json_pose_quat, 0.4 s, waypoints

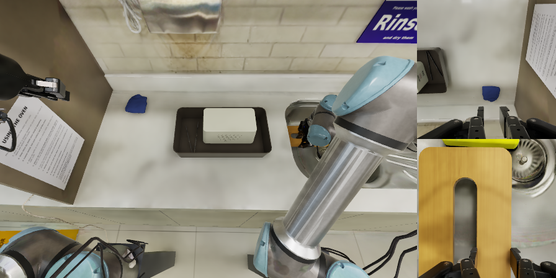R 558 -438 46, 0 0 -100, -100 -3 0, 46. L 373 358 589, 47 -1 -88, 1 100 0, 24. Camera 77 -1 932, 48 3 -88, 3 -100 -1
{"right": {"position": [0.558, -0.438, 0.046], "rotation": [0.002, -0.718, 0.696, -0.001], "gripper": 0.046}, "left": {"position": [0.373, 0.358, 0.589], "rotation": [0.242, 0.007, 0.970, -0.001], "gripper": 0.024}}

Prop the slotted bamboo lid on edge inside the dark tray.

{"right": {"position": [0.518, -0.458, 0.211], "rotation": [0.116, -0.812, 0.560, -0.119], "gripper": 0.006}, "left": {"position": [0.373, 0.358, 0.590]}}
